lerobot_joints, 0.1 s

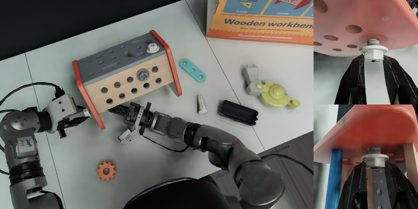R joints -44 -10 58 46 -62 -1 -45, 341 69 95, 62 77 17, -25 -1 97, 21. L joints -51 46 -19 35 -3 2 -82, 337 133 99, 10 -72 -69, -100 -8 -6, 21. Camera 103 10 739, 28 -11 -95, -36 -93 0
{"right_j1.pos": -44.1, "right_j2.pos": -10.0, "right_j3.pos": 58.5, "right_j4.pos": 45.7, "right_j5.pos": -61.8, "right_j6.pos": -1.0, "right_j7.pos": -44.7, "right_grip.pos": 27, "left_j1.pos": -51.0, "left_j2.pos": 46.0, "left_j3.pos": -19.4, "left_j4.pos": 35.1, "left_j5.pos": -2.9, "left_j6.pos": 1.7, "left_j7.pos": -82.2, "left_grip.pos": 26}

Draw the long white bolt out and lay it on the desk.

{"right_j1.pos": -43.7, "right_j2.pos": -10.0, "right_j3.pos": 58.5, "right_j4.pos": 45.3, "right_j5.pos": -62.1, "right_j6.pos": -0.2, "right_j7.pos": -44.8, "right_grip.pos": 0, "left_j1.pos": -51.5, "left_j2.pos": 46.3, "left_j3.pos": -19.6, "left_j4.pos": 35.5, "left_j5.pos": -2.7, "left_j6.pos": 1.5, "left_j7.pos": -83.1, "left_grip.pos": 0}
